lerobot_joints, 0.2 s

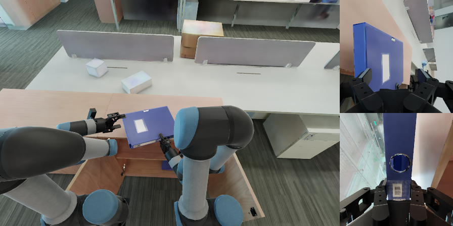R joints -173 -65 152 -91 63 -81, 393 46 894, 83 56 6, -3 14 -99, 34. L joints -171 -83 145 -197 -141 -41, 418 261 1016, 56 -70 -45, 14 -46 88, 85. Camera -102 -4 1757, 63 0 -78, 3 -100 3
{"right_j1.pos": -172.9, "right_j2.pos": -64.9, "right_j3.pos": 151.9, "right_j4.pos": -90.6, "right_j5.pos": 63.4, "right_j6.pos": -80.8, "right_grip.pos": 40, "left_j1.pos": -170.9, "left_j2.pos": -82.5, "left_j3.pos": 145.5, "left_j4.pos": -197.1, "left_j5.pos": -141.0, "left_j6.pos": -41.0, "left_grip.pos": 100}

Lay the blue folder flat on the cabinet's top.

{"right_j1.pos": -183.5, "right_j2.pos": -82.0, "right_j3.pos": 147.8, "right_j4.pos": -64.1, "right_j5.pos": 52.6, "right_j6.pos": -70.2, "right_grip.pos": 24, "left_j1.pos": -175.0, "left_j2.pos": -82.2, "left_j3.pos": 145.1, "left_j4.pos": -201.2, "left_j5.pos": -141.8, "left_j6.pos": -54.7, "left_grip.pos": 100}
